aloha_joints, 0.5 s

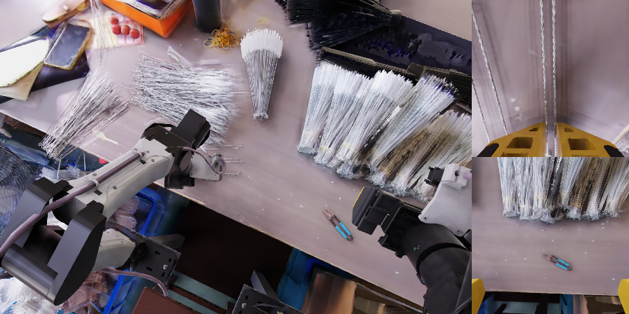R joints -12 76 99 -83 -7 -12, 276 -226 329, 52 2 -86, 4 -100 0, 94. L joints -7 90 42 -45 0 59, 221 166 13, -3 1 -100, -91 -41 2, 6. Camera 150 -2 784, 21 8 -97, 42 -91 1
[-0.122, 1.563, 0.741, -0.778, 0.002, 1.030, 0.07, -0.203, 1.320, 1.720, -1.443, -0.116, -0.206, 1.00]

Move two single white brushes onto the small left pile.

[0.028, 1.448, 1.013, -1.169, 0.003, 1.088, 0.00, -0.203, 1.320, 1.720, -1.443, -0.116, -0.206, 1.00]
